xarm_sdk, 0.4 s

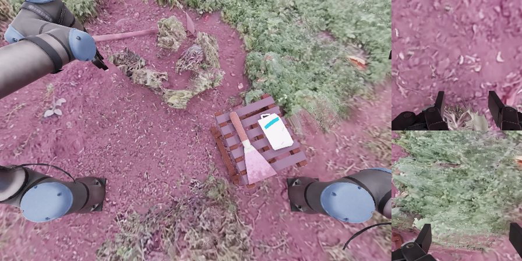R 375 -539 411, 46 0 -89, -2 -100 -1, 88. L 575 424 132, 2 -3 -100, 88 48 0, 54. Camera 86 -6 760, 26 1 -97, 0 -100 -1
right.set_servo_cartesian([374.8, -539.1, 410.6, -179.3, -27.6, -1.6])
right.set_gripper_position(850)
left.set_servo_cartesian([574.7, 424.3, 132.0, 179.8, 1.8, 118.5])
left.set_gripper_position(521)

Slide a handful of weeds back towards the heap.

left.set_servo_cartesian([574.0, 419.8, 102.7, 180.2, 4.9, 119.7])
left.set_gripper_position(425)
